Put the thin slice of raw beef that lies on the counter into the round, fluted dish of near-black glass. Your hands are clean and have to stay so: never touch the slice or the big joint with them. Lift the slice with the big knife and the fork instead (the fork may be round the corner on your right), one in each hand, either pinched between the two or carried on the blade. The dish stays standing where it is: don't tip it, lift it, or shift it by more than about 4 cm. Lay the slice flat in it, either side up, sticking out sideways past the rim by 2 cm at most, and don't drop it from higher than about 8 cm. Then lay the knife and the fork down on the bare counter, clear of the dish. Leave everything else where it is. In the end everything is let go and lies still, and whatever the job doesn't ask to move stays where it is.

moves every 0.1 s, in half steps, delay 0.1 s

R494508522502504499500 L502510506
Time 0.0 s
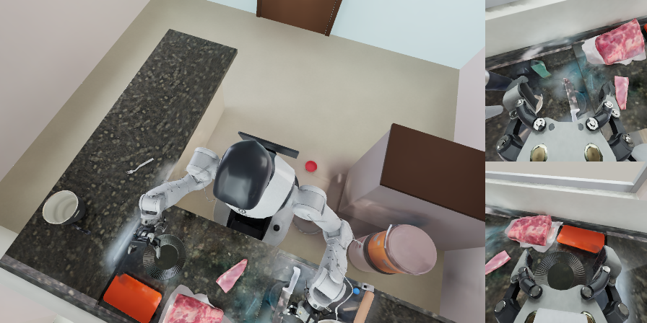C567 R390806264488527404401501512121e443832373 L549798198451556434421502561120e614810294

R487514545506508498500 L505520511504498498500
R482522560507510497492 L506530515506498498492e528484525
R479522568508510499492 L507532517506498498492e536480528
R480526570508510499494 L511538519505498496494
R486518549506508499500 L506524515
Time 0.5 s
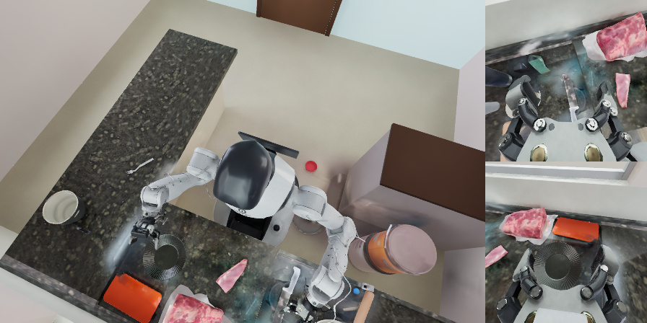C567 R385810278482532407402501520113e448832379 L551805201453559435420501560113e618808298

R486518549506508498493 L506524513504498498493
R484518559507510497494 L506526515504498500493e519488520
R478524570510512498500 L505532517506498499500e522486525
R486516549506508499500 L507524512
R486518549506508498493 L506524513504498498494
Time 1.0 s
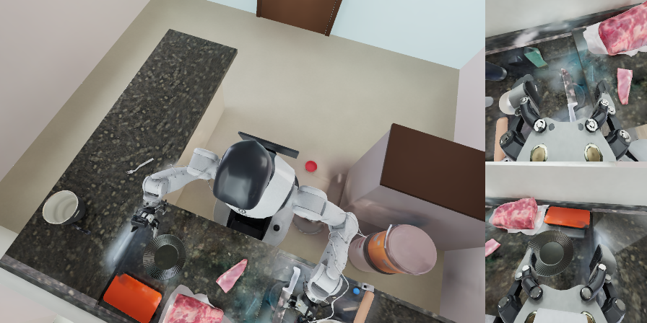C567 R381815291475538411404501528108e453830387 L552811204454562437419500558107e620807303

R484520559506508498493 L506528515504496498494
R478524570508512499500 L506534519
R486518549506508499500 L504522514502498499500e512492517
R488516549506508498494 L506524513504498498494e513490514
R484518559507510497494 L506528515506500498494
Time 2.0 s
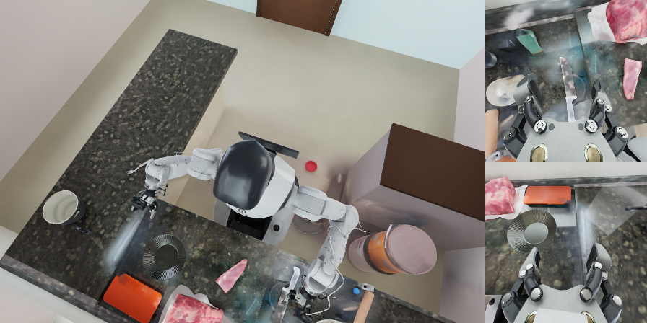C567 R373824319463548420409501542091e463825397 L555824211459567439417499555091e622807312

R485518550506508499500 L504524514
R486518549506508499494 L504524514504498498494
R483520562507510497494 L506530515504498498494
R481524571507512497500 L506534519506498498500
R486518549506508498500e509478531 L506524513
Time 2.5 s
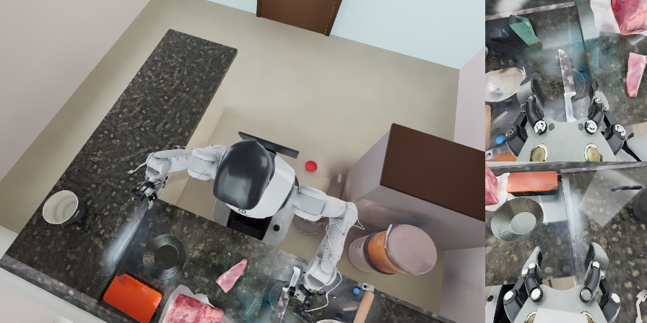C567 R368829335457553427414500551085e466822402 L557832215461570441416498554085e622807317

R486518549506508498493e507474536 L504524514504498498494
R485522561509508496493 L504528515504498500494
R481526571509512496500 L504534520506498499500
R486516549506508499500 L506526513
R485516550506508499494e505472533 L506526513504498498493
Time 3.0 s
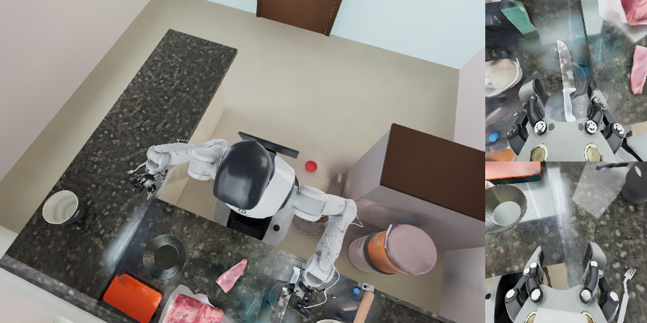C567 R365833347453558433417499556079e468817407 L558837218462572443415497552079e622807321

R482520560507510497494e505464541 L506530515504498498493
R480528576511512495500 L508536518506498499500
R487518551507508497500 L506526515
R486516549506508499494e501472528 L508526514504496498494
R481520558508508499494e502464534 L506530515506496498494
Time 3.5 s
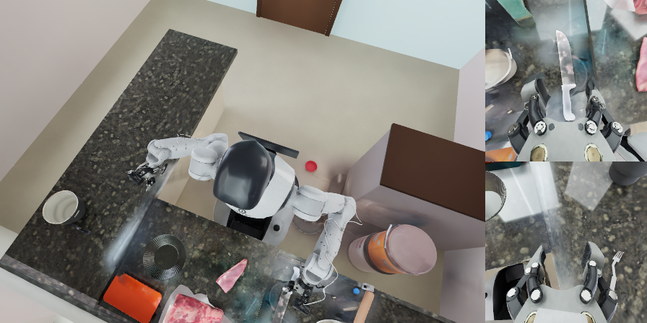C567 R361837360449561440422497563072e469812413 L560844221464574444414496551071e621807324

R481528573511510495500 L506536519506498498500
R487518551506508498500 L506526513
R485516550506508499494e500470524 L506528515504498500494
R482520560508510499494e496460532 L506530515506498499494
R482528575511510495500 L508536518507498497500
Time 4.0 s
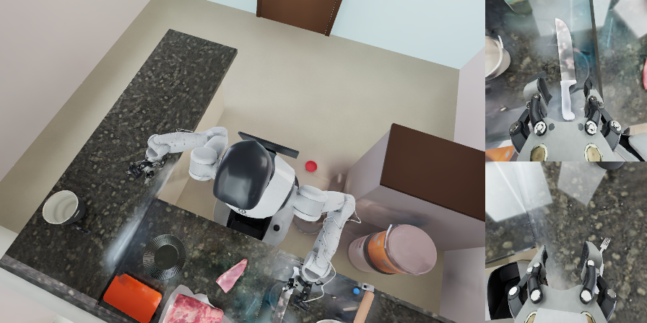C567 R356842375445566448428494569064e469805419 L561851225465577446413495549063e621807327

R489520550507508497500 L506524513
R486516549506508498493 L506526515504498498493
R481518558506510498493e490464526 L507530517504496498493
R480522570508510499500e487454530 L508536518506496499500
R490520552509506496500 L506526513
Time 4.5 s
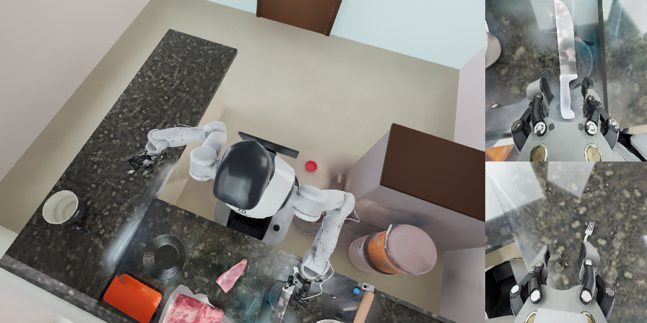C567 R352848391443570457433491574057e467799423 L563858228468580449412495547056e621806330

R492516543507506497494 L505522511504498498494
R490512537506506498494 L505520511504498498494
R490512537504506498500e488466518 L505520511
R490508528504504498500e488458523 L504516509
R496510526506502498500 L503514507
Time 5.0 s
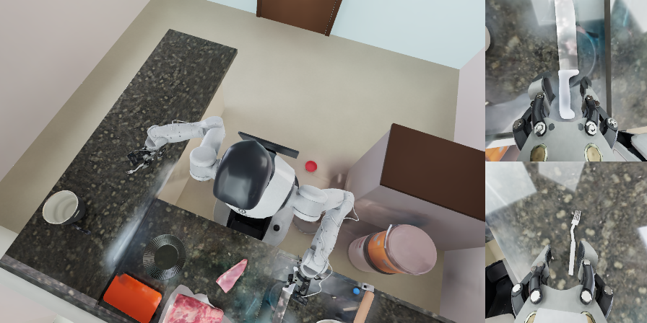C567 R350850399442572462437490577051e465794426 L563861230469581450412495546051e620806332

R497508519 L502512506502500499500
R497508514502502499500 L502510506
R497506512e490470513 L502508506
R496504511502502499500e489462516 L502508504502498499500
R500506515 L502508504
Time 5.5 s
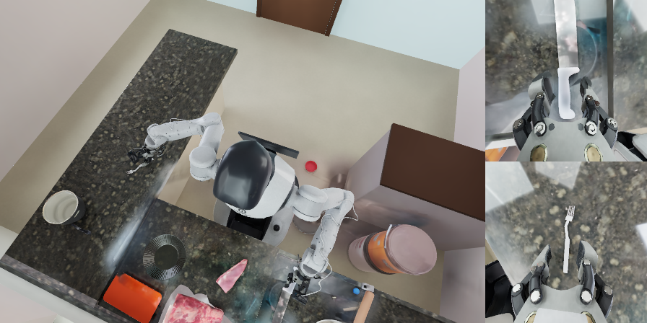C567 R349851402442573464438489578051e463789429 L564863231469581450411494546051e620806332

R499506513502502499500 L502506504
R499504507 L503504501
Re494482507 L501504502
Re494482507
hold
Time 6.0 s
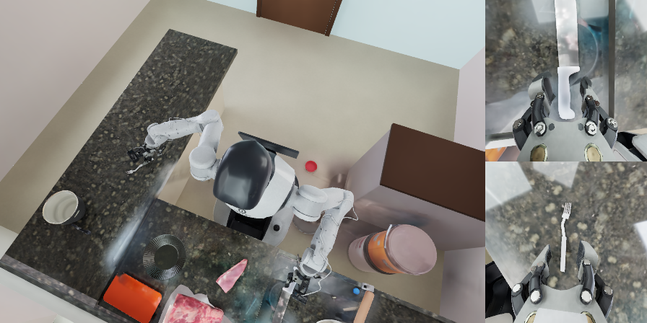C567 R348852404441573465439488578051e462786430 L564864232469581451411494546051e620806333

hold
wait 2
R499512503500502500491 L502512499
R499524503500502500491 L502522499
R499532503502502499483 L502528499
R499530503500502500488 L501526497
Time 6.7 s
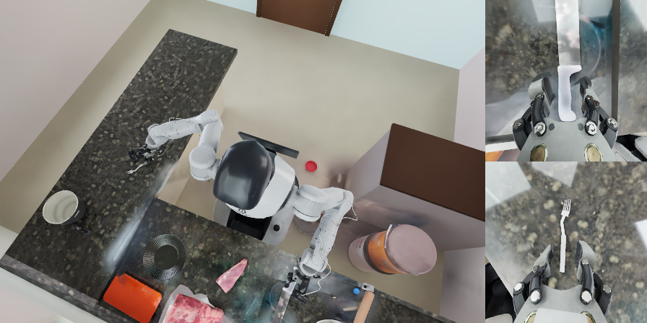C567 R348856405441573466440488579036e461786430 L564868232470582451411494545051e620807333

R501526502500502500493e490496502 L501522497
R501520502e491490504 L499516498
R503516501 L499512498
R501514502 L498512496
R500514500 L499512498
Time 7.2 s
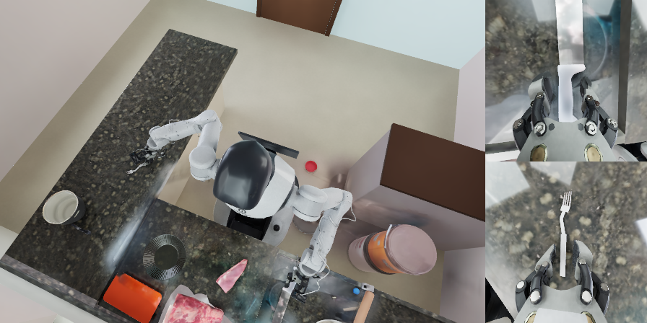C567 R348861405441573467440488579033e460787430 L565873232470582451411494545051e619807333

R500512500 L497510499
R500512500 L497510499
R500512500 L499512498
R499506498 L501512502
L502512506
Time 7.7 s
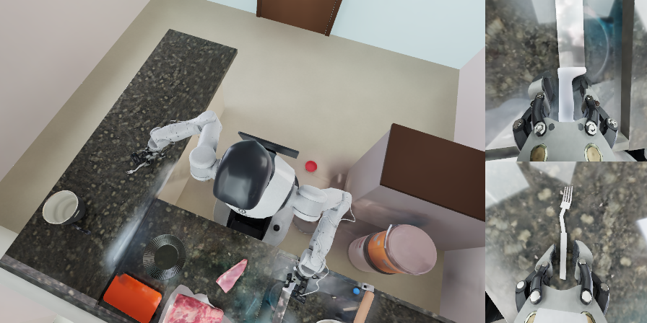C567 R348863405441573467440488579033e459788429 L564873230469580449411495546051e618808332

L503512507
L503512507
L503512507
L501512508
L503512507
L503512507
L503512507
L503512507
L503512507
L503512507
L503512507
R500504500500500500492 L503508507504500498492
R500506500500500500492 L503506507504500498492
R502506499499500498470 L501506508504500500460
R504506500499500498474 L499506509504500500460
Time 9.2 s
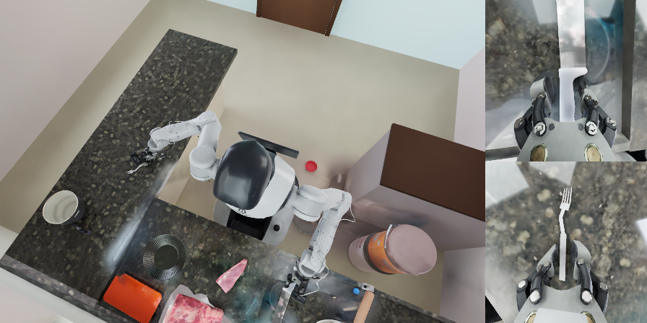C567 R347863405440573467441487579013e459788429 L564873230470581449411495545032e618808332

R506506499499500498486 L501502508504500500467
R506506499499498498491 L501502506504500498470
R506506499499498498491 L501502506502502499470
R506506499501500497491 L500502504502502499470
R504506500
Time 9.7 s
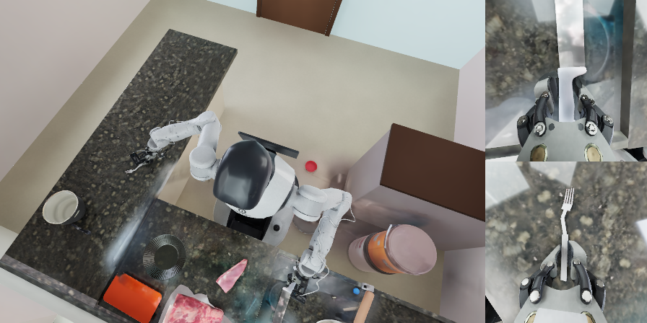C567 R347863405440573467440488579011e459788429 L564873231469581450411494546031e619808332

R504506500
R506506499
R506506499
R506506499
R506506499
R506506499
R504506500
R504506500
R506506499
R507506501
R506506499
R504506500
R508494494501498497491 L499490498
R512480486 L498478496500504500490
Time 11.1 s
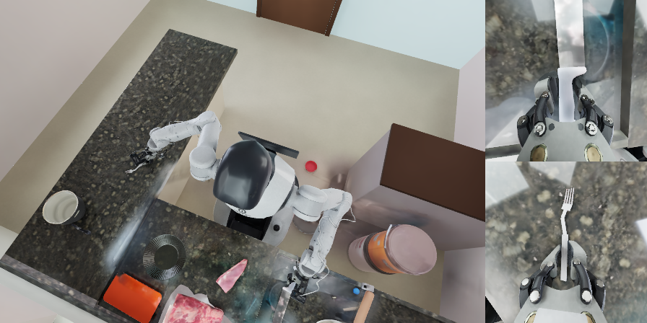C567 R348863404441574467440488579011e459787430 L564873232470582452411494546031e619807331

R518460471504492498491 L495462489497508499490
R517444458504490500491 L493452483496510500490
R518450445506488498491 L490458482494512501490
R520458439506488498491 L491466480494514501490
R515468448504490500491 L493474483496512500490
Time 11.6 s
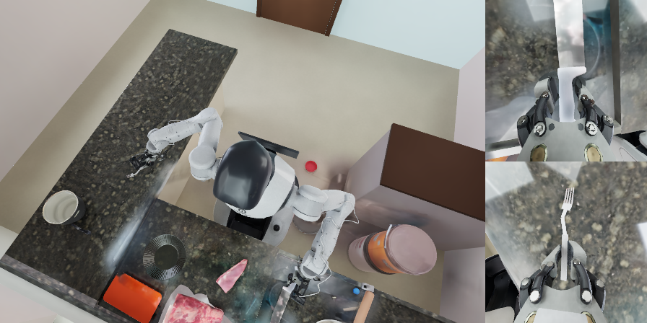C567 R354854394447577465433487573011e461783431 L563867231466583456416494554031e621806329

R514472446504490500491 L495478483496512500490
R515472439506488498491e495508498 L493480483496512500490
R517470427506486498491e490512498 L495478483496514500490
R505476452501490502491 L496482486496508502490
R507480451503490501491 L498484486496508500490
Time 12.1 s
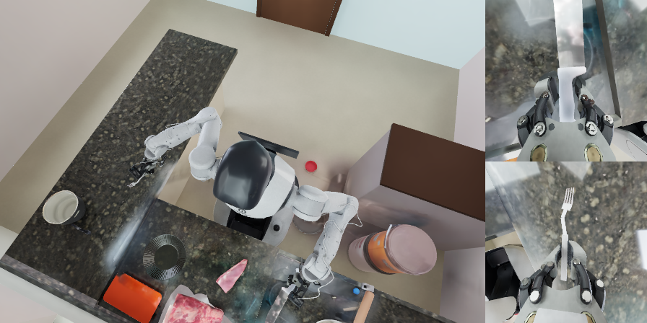C567 R358849380452580464426485566011e459782431 L562864230462583459422495562031e624804324

R514478442506490498491 L494484487496512500490
R520474424506486498491 L493482483496514500490
R512480451502490499491e485516496 L496486485496510500490
R512482451504490498491e484520494 L494486487496510500490
R513480440504490498491 L493486488498512501490
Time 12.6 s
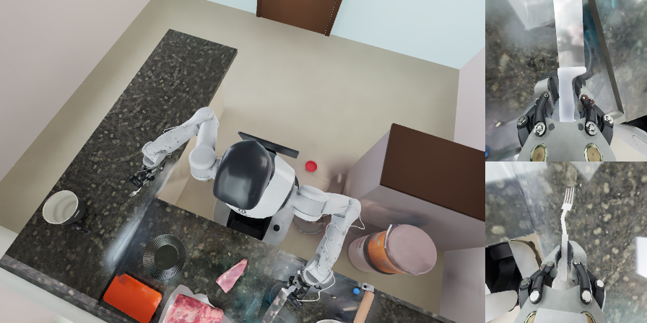C567 R362845366458584465420484558011e454783431 L561863229458583463429496570031e625803320

R517476423504486500491 L492484486498514501490
R513484449504490498491 L494486487496510500490
R516486447504488498491 L494486487496510500490
R520484441506488498491e461512491 L493486488496514502490
R527482425506484498491e451514486 L492486486496516502490
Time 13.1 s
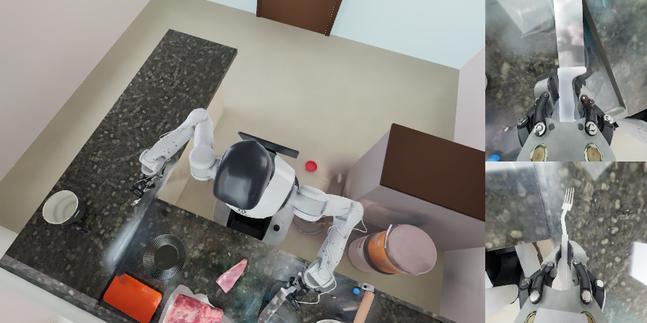C567 R367842354463586466415484550011e446784430 L560861228455583468437496577031e627801317

R514484446502490499491 L494488487496510502490
R519486448502490499491 L493488488496510502490
R527488441506488498491 L490488487496514502490
R534484427505482496491 L489486485496516500490
R520488450504488498491 L492486486496510500490
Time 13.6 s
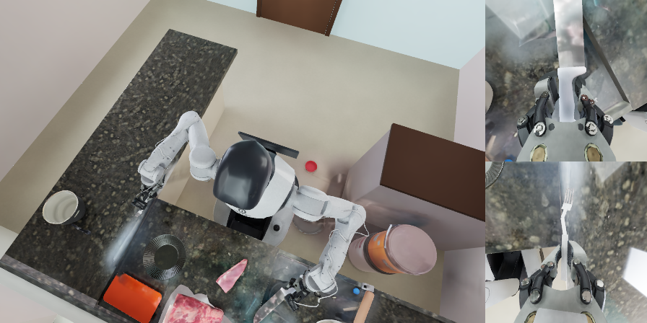C567 R373839338470589466409484539011e433785426 L559860226453584473446497584031e628800311

R524490455504490498491 L493488488498512501490
R534490446507486497491 L491490489498516501490
R542488432507482495491 L491488484496518500490
R528490453504488498491 L490488487496512502490
R533492460504488498491 L490488487496512502490
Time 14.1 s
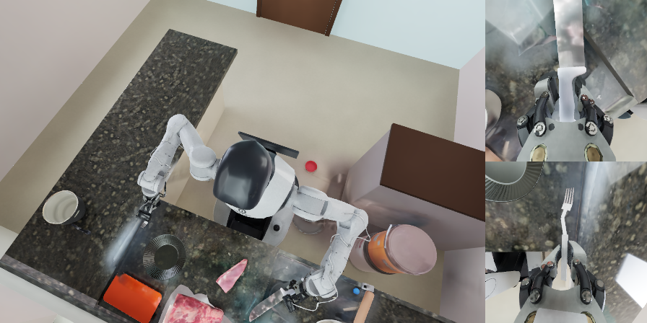C567 R381838327476592469405485529011e419782419 L557860225450584479457497590031e628798306

R544494455507486497491e444466472 L490490487498516501490
R555492446507482495491e433460461 L488490483498518501490
R558496453507480497491 L488490483496518502490
R561498459509482496491 L487490484496518502490
R562500462508482494491 L487490484496518502490
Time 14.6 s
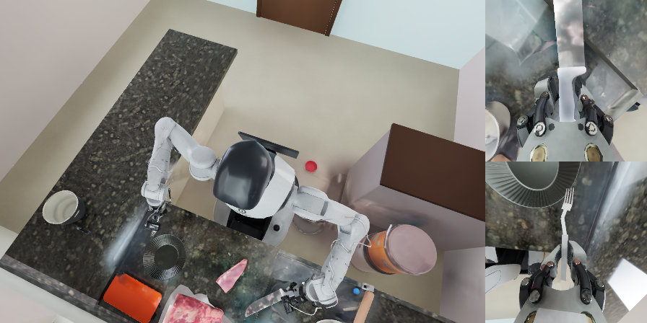C567 R393838317483595473402487516011e407776411 L556860224449585487471497596031e628796300

R561498461507482495491 L488490483496518502490e501478462
R564500462507482497491 L487490484498518501490e502474460
R562500462507482497491e447466433 L489492485498518501490
R564502462507482495491 L487490484496518502490
R564504462507482497491 L486492482496516502490e494484466
